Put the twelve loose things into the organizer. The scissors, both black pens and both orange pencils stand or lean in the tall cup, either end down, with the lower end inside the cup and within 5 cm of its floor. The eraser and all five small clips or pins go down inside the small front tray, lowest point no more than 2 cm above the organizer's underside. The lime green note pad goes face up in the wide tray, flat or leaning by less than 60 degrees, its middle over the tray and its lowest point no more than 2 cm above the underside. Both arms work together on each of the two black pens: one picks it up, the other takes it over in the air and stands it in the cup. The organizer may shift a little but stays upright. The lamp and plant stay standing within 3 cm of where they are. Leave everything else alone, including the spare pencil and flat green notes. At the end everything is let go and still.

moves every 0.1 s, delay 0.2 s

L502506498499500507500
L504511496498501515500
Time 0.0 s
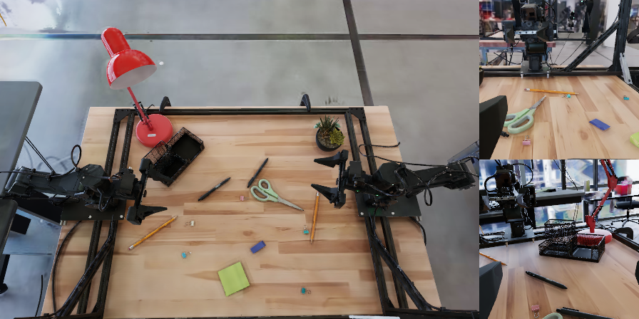C565 R558707334403497522522505597080 L451707318600499493493500400080

L507524493497501526460
L508536491497500534460
L508540488498499538473
L508541490500497538492
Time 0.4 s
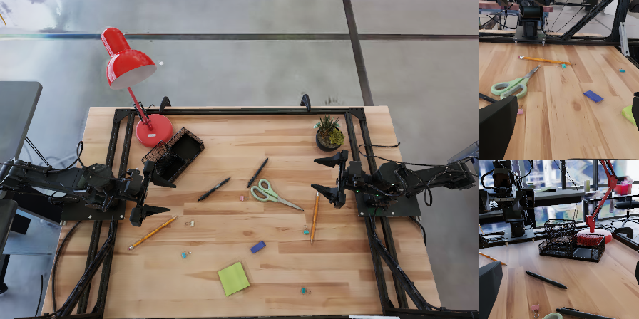C565 R558707334403497522522505597080 L453715315595529491492493401048

L507542490502496538500
L507542489503495537500
L506541490506493536500
L506539490507493534500
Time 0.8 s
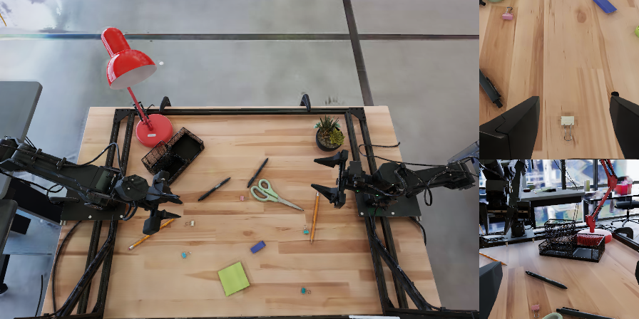C565 R558707334403497522522505597080 L456732311566575495502492400041

L504528493507495525500
L502519496505497517500
L501509498503499508500
L501503499
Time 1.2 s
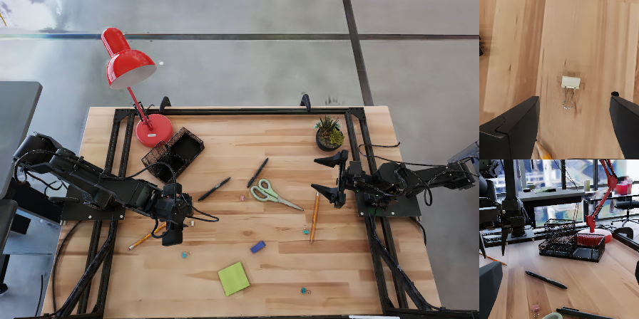C565 R558707334403497522522505597080 L458743308534594506510503401041

hold
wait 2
L501502500
L501504501500501500500
L503504500500502500500
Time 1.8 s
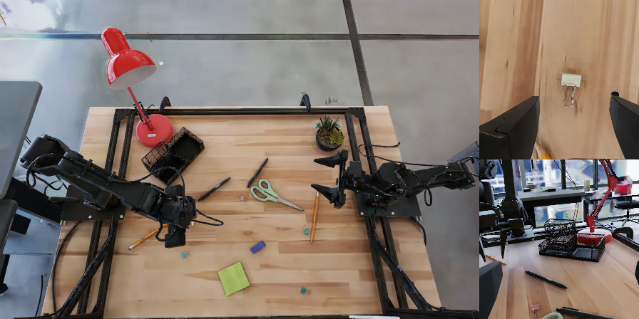C565 R558707334403497522522505597080 L459744308532594507511504401041

L502504500
L502504500500502500500
L502504500500502500500
L502505501500503500500
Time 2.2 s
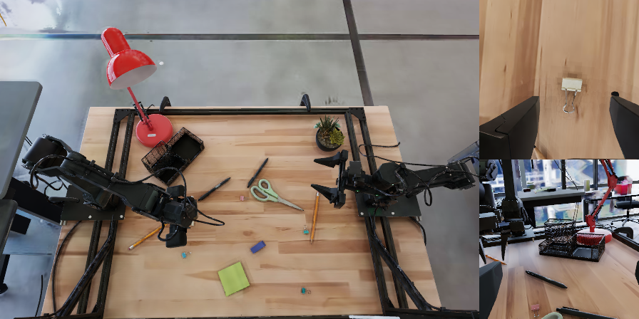C565 R558707334403497522522505597080 L459745308532594507509504401041

L501504501
L501504500
L501504500500502501500
L503504500
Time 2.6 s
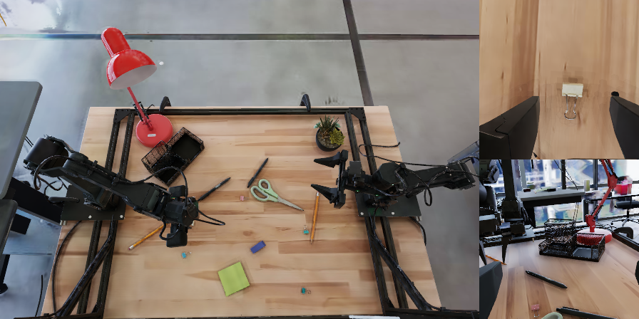C565 R558707334403497522522505597080 L460747308533594505506504400041

L503503499500502500500
L502503499
L502504500500503500500
L502505501
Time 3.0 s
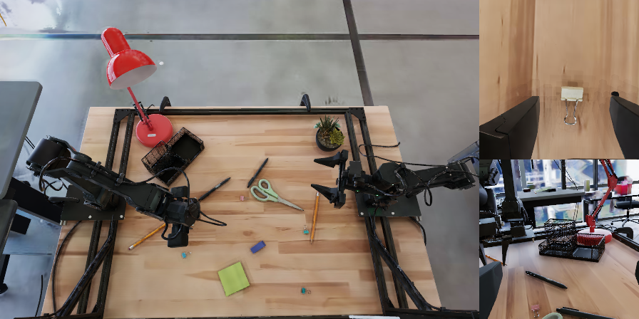C565 R558707334403497522522505597080 L461748308532594505504504400041

L502503500
L502504500
L500505500
L500505500
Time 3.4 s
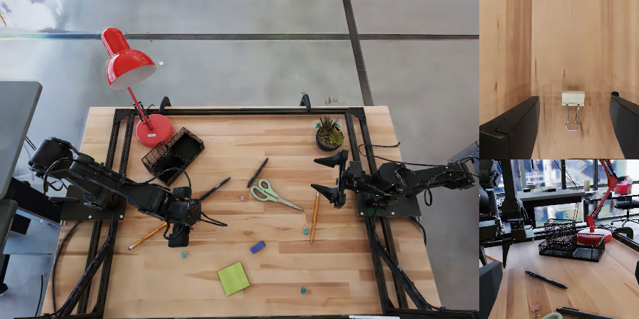C565 R558707334403497522522505597080 L462750308532595504502504400041

L500503500
L500503500
L500504500
L500506500
